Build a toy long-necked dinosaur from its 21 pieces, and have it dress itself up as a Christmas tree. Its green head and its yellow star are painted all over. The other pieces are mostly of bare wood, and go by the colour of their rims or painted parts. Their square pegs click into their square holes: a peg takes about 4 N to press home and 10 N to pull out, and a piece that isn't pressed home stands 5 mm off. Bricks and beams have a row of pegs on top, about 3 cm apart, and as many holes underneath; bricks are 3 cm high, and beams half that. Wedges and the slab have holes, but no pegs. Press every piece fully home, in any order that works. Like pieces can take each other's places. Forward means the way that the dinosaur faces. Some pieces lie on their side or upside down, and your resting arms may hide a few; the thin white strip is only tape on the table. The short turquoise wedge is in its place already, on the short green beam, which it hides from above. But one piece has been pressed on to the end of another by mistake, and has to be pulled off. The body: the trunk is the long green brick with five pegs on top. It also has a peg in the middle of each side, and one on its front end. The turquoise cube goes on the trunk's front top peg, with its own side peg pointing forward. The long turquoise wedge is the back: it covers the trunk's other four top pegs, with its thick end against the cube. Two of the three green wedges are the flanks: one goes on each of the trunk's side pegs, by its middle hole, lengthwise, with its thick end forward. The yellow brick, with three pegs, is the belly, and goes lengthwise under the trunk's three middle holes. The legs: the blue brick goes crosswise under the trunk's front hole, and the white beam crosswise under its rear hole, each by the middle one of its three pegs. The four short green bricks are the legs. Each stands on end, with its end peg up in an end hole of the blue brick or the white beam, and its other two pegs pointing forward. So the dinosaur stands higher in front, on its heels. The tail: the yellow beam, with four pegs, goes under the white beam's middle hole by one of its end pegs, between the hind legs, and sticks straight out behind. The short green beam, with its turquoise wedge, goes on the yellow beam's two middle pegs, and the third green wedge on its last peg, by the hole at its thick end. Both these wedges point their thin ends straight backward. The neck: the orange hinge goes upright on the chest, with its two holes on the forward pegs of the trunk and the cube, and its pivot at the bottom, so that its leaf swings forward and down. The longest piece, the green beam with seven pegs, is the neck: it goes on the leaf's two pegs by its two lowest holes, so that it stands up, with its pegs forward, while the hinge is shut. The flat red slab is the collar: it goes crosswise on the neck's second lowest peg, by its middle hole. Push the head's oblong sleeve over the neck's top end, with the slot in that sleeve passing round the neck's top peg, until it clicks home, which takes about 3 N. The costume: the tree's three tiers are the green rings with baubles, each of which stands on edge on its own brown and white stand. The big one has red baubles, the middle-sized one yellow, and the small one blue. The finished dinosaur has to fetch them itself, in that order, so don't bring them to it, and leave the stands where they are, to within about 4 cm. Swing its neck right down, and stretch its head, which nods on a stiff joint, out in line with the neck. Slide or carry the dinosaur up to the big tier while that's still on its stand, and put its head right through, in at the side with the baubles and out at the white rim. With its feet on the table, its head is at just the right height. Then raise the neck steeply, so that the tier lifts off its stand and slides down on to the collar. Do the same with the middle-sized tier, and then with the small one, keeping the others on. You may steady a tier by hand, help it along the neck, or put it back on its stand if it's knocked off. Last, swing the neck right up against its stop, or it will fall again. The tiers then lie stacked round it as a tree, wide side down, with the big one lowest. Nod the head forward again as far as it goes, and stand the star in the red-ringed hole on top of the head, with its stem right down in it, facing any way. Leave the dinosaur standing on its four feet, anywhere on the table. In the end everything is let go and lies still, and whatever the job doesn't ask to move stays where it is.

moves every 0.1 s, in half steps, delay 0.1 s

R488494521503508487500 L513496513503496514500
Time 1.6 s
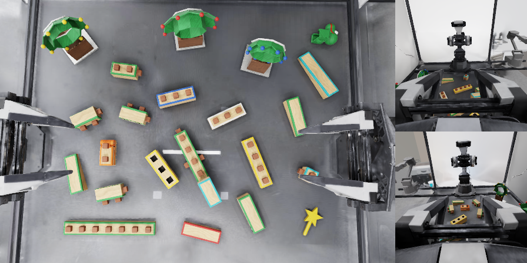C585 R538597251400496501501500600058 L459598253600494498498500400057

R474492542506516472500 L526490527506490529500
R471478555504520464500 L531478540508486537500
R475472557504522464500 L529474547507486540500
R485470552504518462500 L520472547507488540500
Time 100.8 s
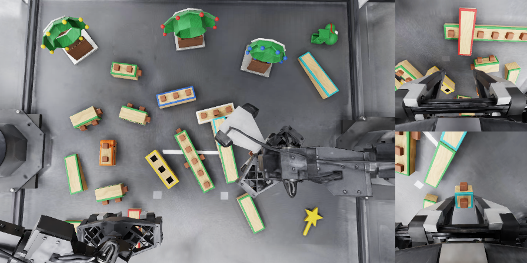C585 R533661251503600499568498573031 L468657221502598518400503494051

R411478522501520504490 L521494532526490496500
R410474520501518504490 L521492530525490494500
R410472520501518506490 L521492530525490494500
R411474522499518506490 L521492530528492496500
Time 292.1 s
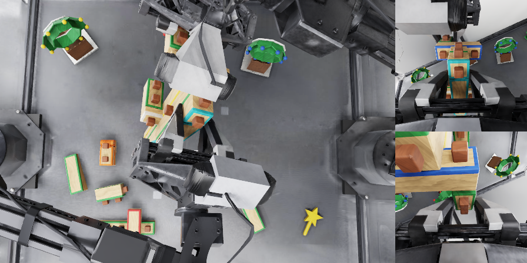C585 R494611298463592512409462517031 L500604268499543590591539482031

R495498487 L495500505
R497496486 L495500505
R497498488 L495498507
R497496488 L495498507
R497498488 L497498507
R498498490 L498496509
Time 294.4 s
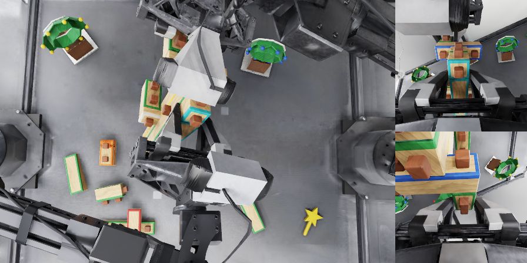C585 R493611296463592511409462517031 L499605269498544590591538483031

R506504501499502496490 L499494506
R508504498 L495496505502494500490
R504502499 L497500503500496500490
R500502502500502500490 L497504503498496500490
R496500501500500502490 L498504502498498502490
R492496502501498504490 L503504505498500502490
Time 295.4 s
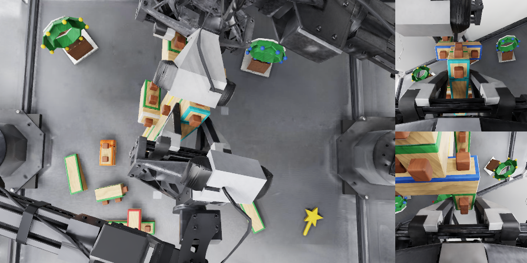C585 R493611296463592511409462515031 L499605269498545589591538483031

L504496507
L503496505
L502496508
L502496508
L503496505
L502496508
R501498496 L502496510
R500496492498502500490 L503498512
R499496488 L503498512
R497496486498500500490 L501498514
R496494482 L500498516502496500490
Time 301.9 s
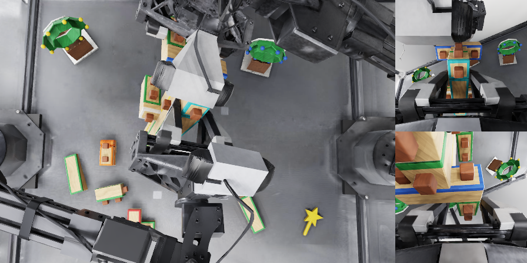C585 R493612296464593511409463516051 L499604271497543590591538485031

R502496502 L499504486
R502496502 L499502488
L499500494
R512468499 L500500498
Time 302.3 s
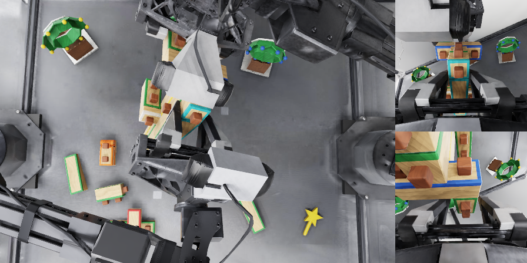C585 R493612296464593511409463516051 L499605269498544590591538484031

R522446497
R528420496
R527408494
R520434498
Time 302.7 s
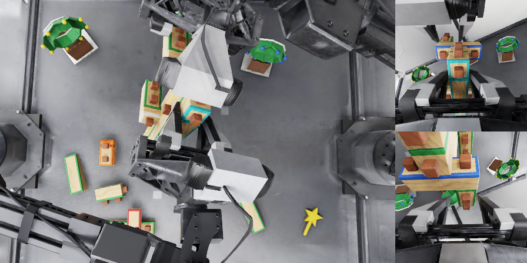C585 R496604294466593510408465516051 L499605269498544590591538483031

R512458499
R505478503
R503482503
R503482503
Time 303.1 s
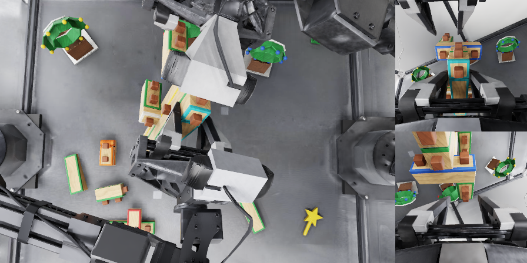C585 R497601294465593510408464516051 L499605269498544590591538483031

R503484503
R503486503
R503488503
R502496502
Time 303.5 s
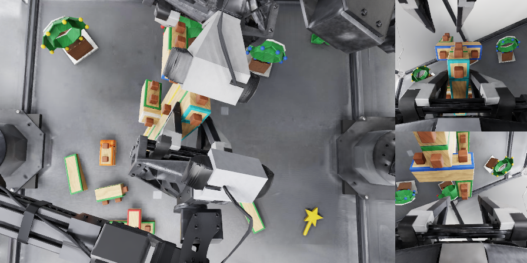C585 R498599294464593511409463516051 L499605269498544590591538483031

hold
hold
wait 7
R534478486
R567456477
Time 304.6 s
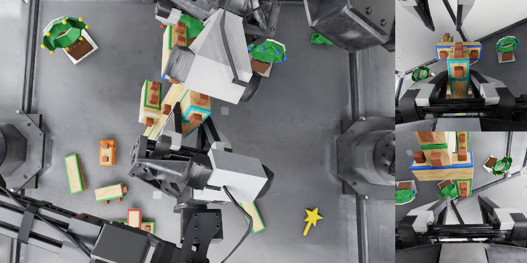C585 R499598294464593511409462516051 L499605269498544590591538483031

R589438468
R595438467
R596444469
R594448471
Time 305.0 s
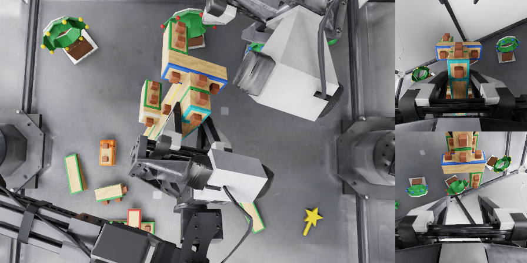C585 R515584288462592512410460516051 L499605269498544590591538483031

R594448469
R592450470499500494500
R557474481499500494500
R521496495499500494500
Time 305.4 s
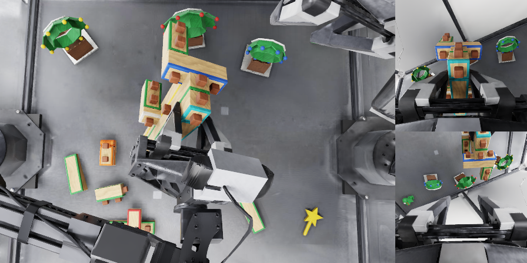C585 R530574283462592512410460516051 L499605269498544590591538483031

R497510503
R493512506
R493514506
R492514508
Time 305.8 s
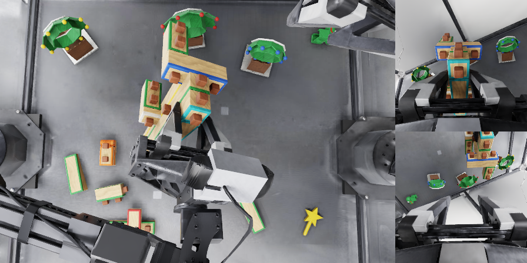C585 R532573282463592512409461516051 L499605269498544590591538483031

R491514506
R493512506
R497506503
R498502502
hold
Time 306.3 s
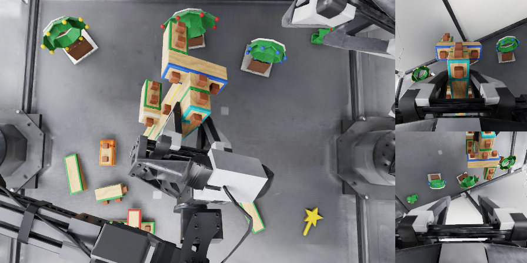C585 R531574282464593512409463516051 L499605269498544590591538483031

hold
R481520486494506501506 L474492514
R463540473490514502506 L450486525
R451558462488516501500 L430476536
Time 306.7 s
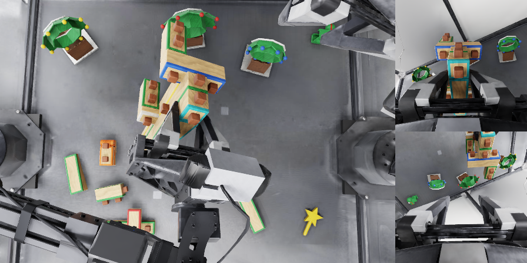C585 R529577282464592511410462522056 L496604270498544590591539483031

R462546465490510500500 L443480531
R462548465490510500500 L444484535
R457552464488516501500 L440488536
R450562458488516501500 L429484540
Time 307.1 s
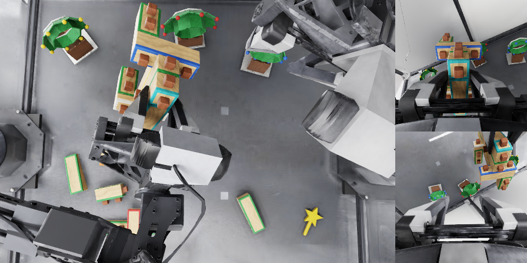C585 R521585277464593509413463532056 L486600275499544590591538482031

R461548463492510502500 L446490532
R462546465490510502500 L446490532
R459552464488516501500 L440490534
R452558457486518501500 L432488537
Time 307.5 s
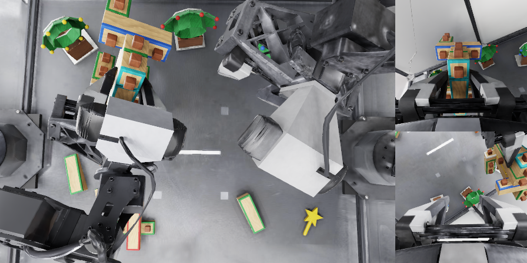C585 R514593272463593506417464543056 L476596281499545589591537482031

R463546463490512500500 L448494532
R463544463490510502500 L448496532
R459550462488514503500 L444494533501502506490
R451558455488516503500 L434492537501502506490
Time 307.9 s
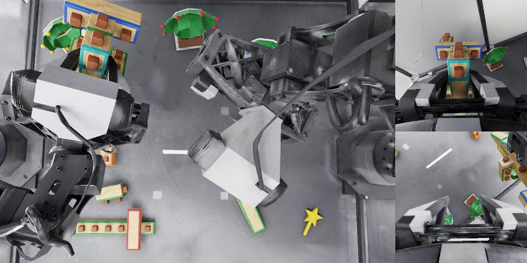C585 R507600267463593504421466551056 L467593285499545589592535483031

R465544461490512502500 L452496531503500505490
R465544463490512502500 L477504517504498507490
R461548461488514503500 L497512507502500508490
R454554457486516503500 L504514501502500508490
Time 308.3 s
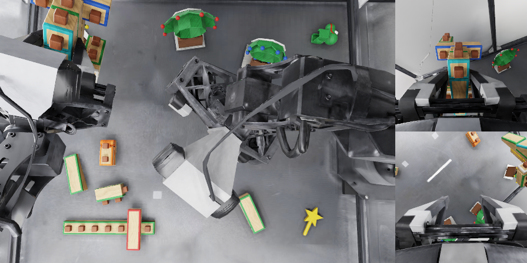C585 R499610261462592502427469561056 L459590290499545589592535483031

R465542461490512502500 L505514503502500508490
R465542461490512502500 L504514501502500508490
R461546461488514503500 L504514501502500508490
R454552457488516503500 L504512501501500506490
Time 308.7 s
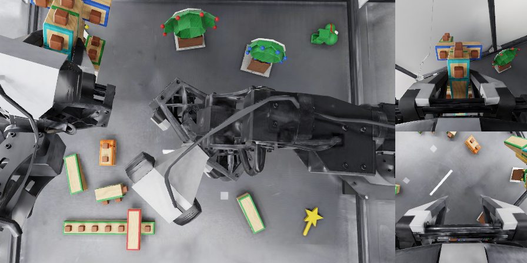C585 R491618256461592500434473570056 L459591290499545589592536483031

R467540462490512502500 L504510501
R465536461491512504500 L504508501
R458540460489514505500 L502506502
R453550455487516505500 L502502502
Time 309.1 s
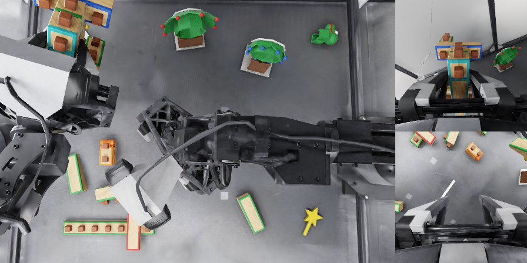C585 R484628251461592498441477577056 L459592290498545589591538483031

R463532461491512504500
R460524460489512506500
R454530459489514506500
R447536456487518507500
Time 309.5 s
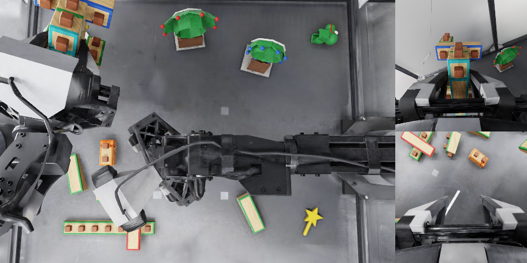C585 R477637246461592496449482584056 L459592290498545589591538483031

R461522461491512506500
R459520462490512508500
R450522460490514508500
R442528457488516509500
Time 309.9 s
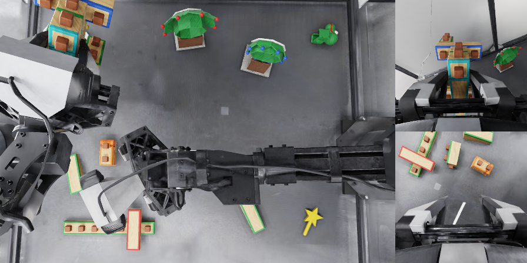C585 R470645241459591494457487589056 L459592290498545589591538483031

R457516462492510508500
R457516462492512508500
R452522459490514508500
R445530453488516509500
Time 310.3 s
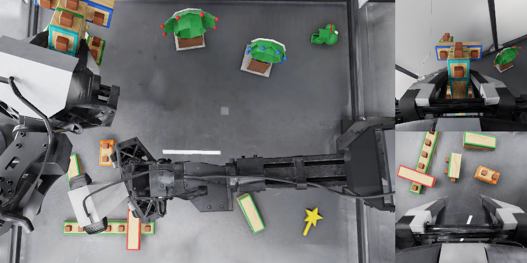C585 R462653236458590493466491594056 L459592290498545589591538483031

R458516460492510508500
R461512461492510508500
R461514463492510508500
R461514463492510508500
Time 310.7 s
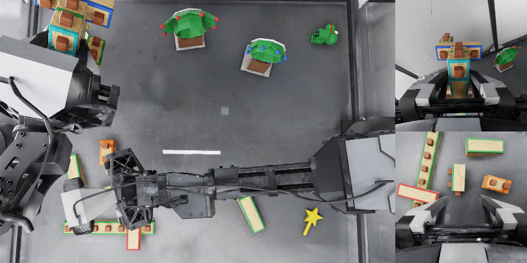C585 R456661232457590492473495596056 L459592290498545589591538483031

R471502470493506508500
R476496475496504509500
R477492478496502509500
R477492480498502509500
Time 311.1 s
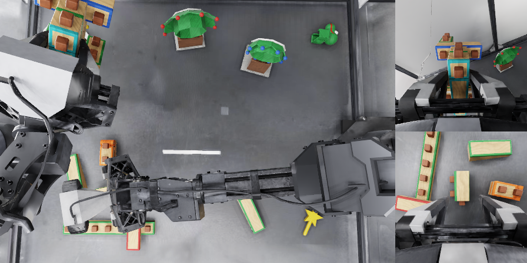C585 R452668229456589491478498597056 L459592290498545589591538483031

R480488482497500507500
R482484483497500507500
R486484483497500507500
R484482483497500507500
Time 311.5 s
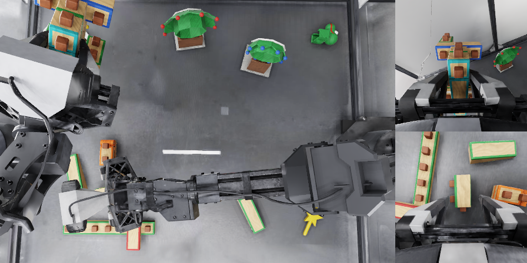C585 R450671229456589491478499598056 L459592290498545589591538483031

R484482481497500507500
R486480481497500507500
R490474482497500507500
R490470484498500509500
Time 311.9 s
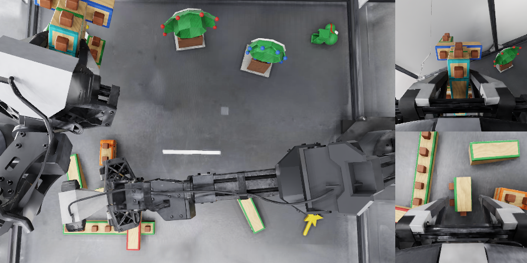C585 R449673228456589491479499598056 L459592290498545589591538483031

R492468483497500507500
R493468485497500507500
R495470487499500506500
R495470487499500506500
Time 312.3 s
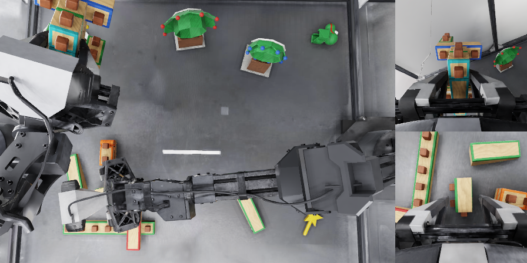C585 R448673228455589491480500598056 L459592290498545589591538483031

R495470487499498506500
R494472491
R495474497
R494474499
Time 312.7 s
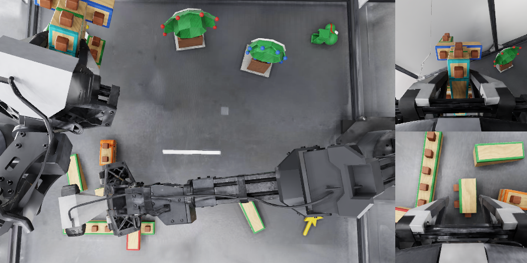C585 R448673226454589491479500598056 L459592290498545589591538483031

R496480501
R498492502
R498494502
hold
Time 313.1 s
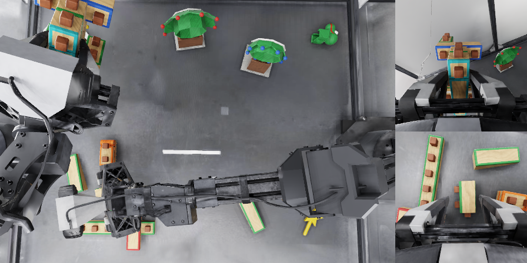C585 R448670226453588490479499598056 L459592290498545589591538483031

hold
R496504499
R492510500
R490516500
R494532499
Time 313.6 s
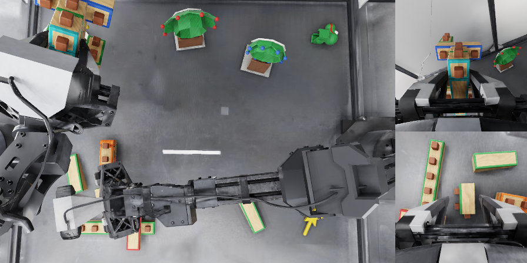C585 R446667226451586490479499598056 L459592290498545589591538483031

R496546501
R498558500501500494500
R495554497501500494500
R496554499501500494500
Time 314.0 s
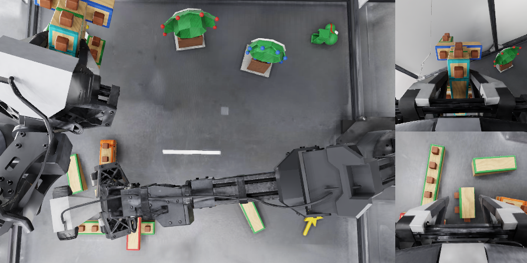C585 R444668225450586490479499598056 L459592290498545589591538483031

R500548500501500494500
R500548500501500494500
R498550500501500494500
R500552502501500494500
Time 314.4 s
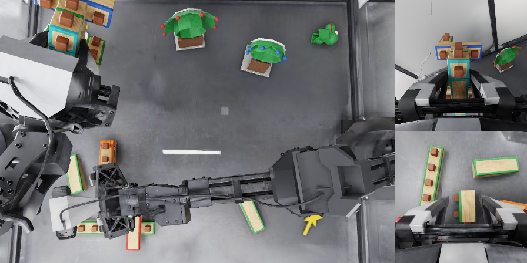C585 R443670225450586490479499598056 L459592290498545589591538483031

R502544502501500494500
R504540501501500494500
R506538501501500494500
R507538503501500494500
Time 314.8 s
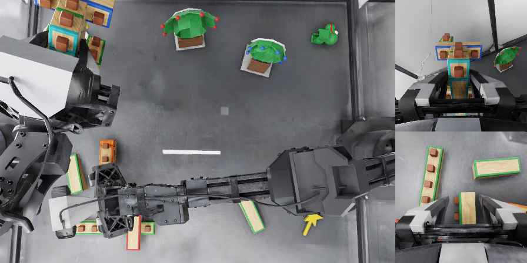C585 R442671225450586490479500598056 L459592290498545589591538483031

R507540503501500494500
R506532501
R503518503501500496460
R503512503502500498460
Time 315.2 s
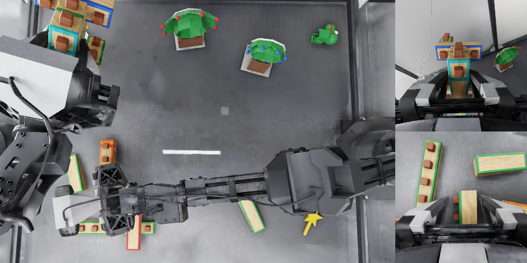C585 R443676225452587490479500598044 L459592290498545589591538483031

R500504500500500500460
R500504500500500500460
R502502500500500500460
R502504502502500498460
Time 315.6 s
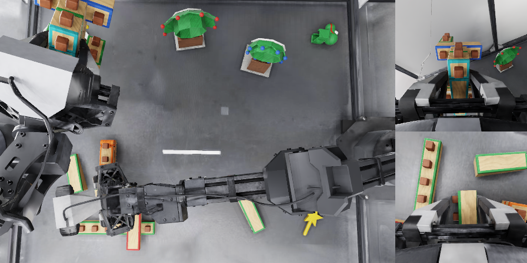C585 R443676225452587490479500598043 L459592290498545589591538483031

R502506502
R502504502
R502506500
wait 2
R500474502
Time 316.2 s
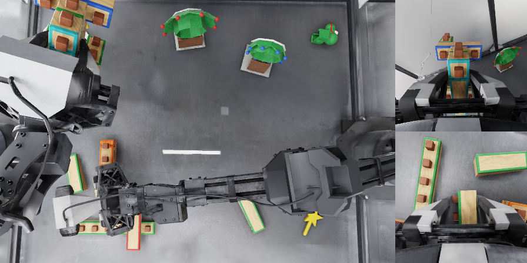C585 R443676225452587490479499598043 L459592290498545589591538483031

R502444498
R503420495497508503490
R506400490493514506490
R511376483490520510490
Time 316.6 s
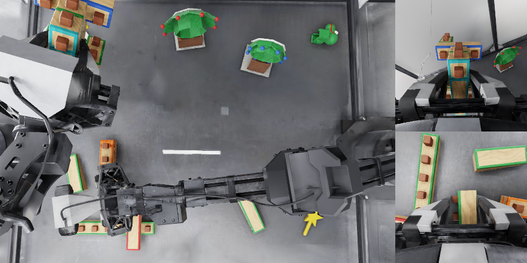C585 R445674226456589492482500598043 L459592290498545589591538483031

R522370477490524512490
R523390473490520510490
R529394473490522510490
R538396475488526511490
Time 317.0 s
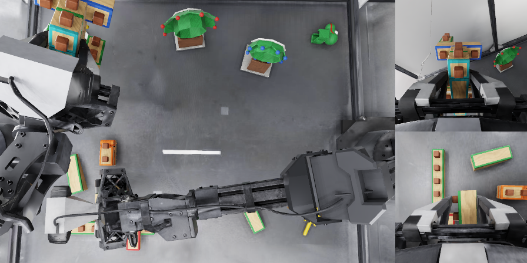C585 R448660224453588494496505600043 L459592290498545589591538483031

R533400483488524513490
R539400481487524513490
R547402480485528514490
R543416482488524513490
